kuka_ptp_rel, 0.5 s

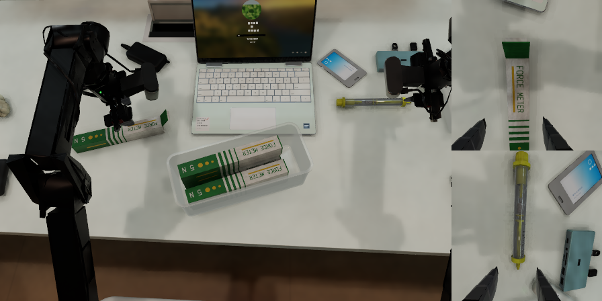R joints -6 142 140 -72 -19 -100, 540 -321 86, 27 27 -92, 96 4 29, 37. L joints 3 139 140 -89 10 77, 474 304 94, 3 -17 -98, -96 -29 2, 55. Camera 3 4 850, 45 9 -89, 5 -100 -7

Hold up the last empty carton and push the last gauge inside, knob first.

R: PTP_REL {A1 -0.11, A2 1.66, A3 -4.89, A4 6.84, A5 -0.13, A6 0.00}
R: GRIP(29.6)
L: PTP_REL {A1 -0.58, A2 -1.82, A3 -10.48, A4 8.50, A5 -0.46, A6 -0.15}
L: GRIP(45.7)
